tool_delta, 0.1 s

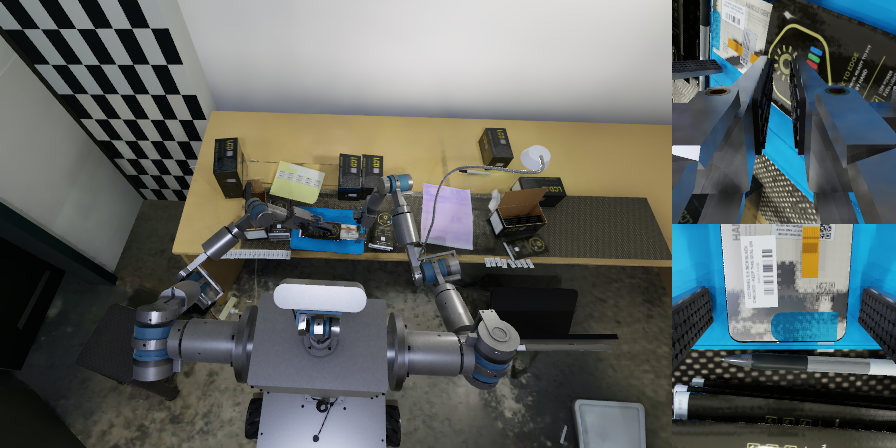R 115 1298 661, -17 99 1, 8 0 100, 82. L -11 1262 662, 69 71 14, -69 71 -16, 10. Camera 1307, 2 88 48, 100 -2 0

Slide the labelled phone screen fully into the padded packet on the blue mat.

R500500500500500500502 L497504498500500500501
